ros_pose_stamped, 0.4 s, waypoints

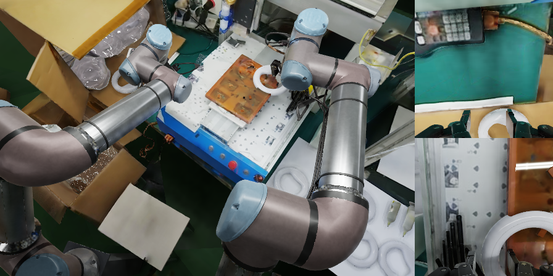R 790 -216 235, 12 -5 -99, 34 94 0, 44. L 760 306 134, 16 34 -93, -90 43 1, 49. Camera 186 -100 994, 39 11 -91, 28 -96 0
right_pose: {position: {x: 0.7896, y: -0.2165, z: 0.2349}, orientation: {x: 0.170, y: 0.983, z: -0.012, w: 0.066}}
right_gripper: {position: 0.0445}
left_pose: {position: {x: 0.7599, y: 0.3056, z: 0.1344}, orientation: {x: -0.525, y: 0.829, z: 0.104, w: 0.160}}
left_gripper: {position: 0.0491}

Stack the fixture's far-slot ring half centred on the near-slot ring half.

right_pose: {position: {x: 0.7896, y: -0.2165, z: 0.2382}, orientation: {x: 0.170, y: 0.983, z: -0.012, w: 0.065}}
right_gripper: {position: 0.0000}
left_gripper: {position: 0.0489}
